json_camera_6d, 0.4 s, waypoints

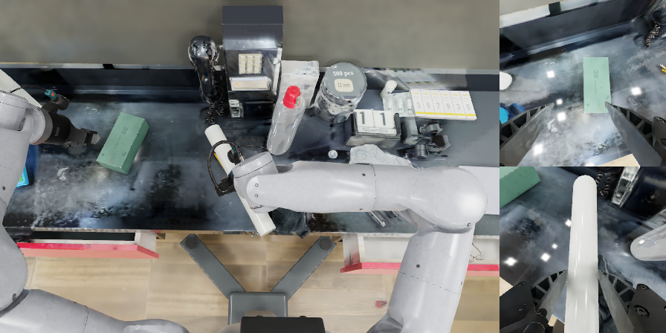R -30 26 859, -19 -2 98, 88 -44 16, 43. L -419 -75 835, 9 2 100, 95 28 -10, 82. Camera 899, 0 -35 -94
{"right": {"position": [-0.030, 0.026, 0.859], "rotation": [-0.429, -0.898, -0.097, 0.884, -0.439, 0.161], "gripper": 0.043}, "left": {"position": [-0.419, -0.075, 0.835], "rotation": [0.285, -0.959, -0.006, 0.954, 0.284, -0.095], "gripper": 0.082}}

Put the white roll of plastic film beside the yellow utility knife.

{"right": {"position": [-0.168, -0.055, 0.894], "rotation": [-0.396, -0.914, -0.092, 0.902, -0.405, 0.151], "gripper": 0.029}, "left": {"position": [-0.419, -0.075, 0.835], "rotation": [0.284, -0.959, -0.006, 0.954, 0.283, -0.096], "gripper": 0.083}}
